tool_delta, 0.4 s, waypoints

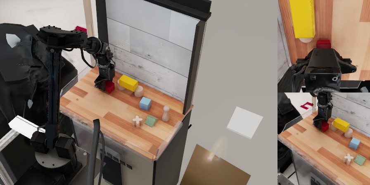R -117 822 794, 0 100 0, -54 0 -84, 29. Camera 843, 0 74 68, 100 0 0

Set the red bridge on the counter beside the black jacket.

R499500497500500501527
